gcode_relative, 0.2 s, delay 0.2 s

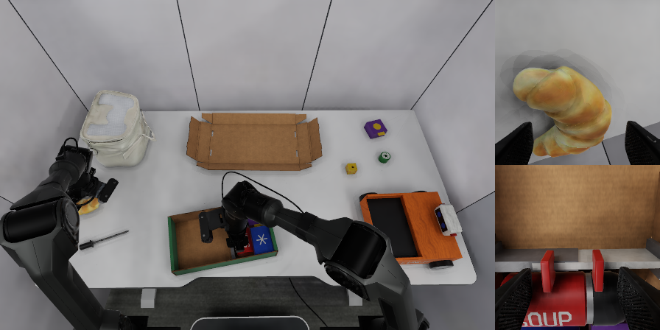R 249 55 49, -2 11 -99, 99 17 0, 64. L 344 499 44, -11 37 -92, -96 20 20, 70. Camera 10 19 856, 49 -1 -87, -1 -100 0

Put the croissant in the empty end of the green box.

T1 G91 G1 X-2.4 Y-11.1 Z23.9 A-0.7 B0.1 C-0.7 S64.3
T2 G91 G1 X-0.1 Y-0.5 Z0.6 A0.0 B0.0 C0.0 S70.4
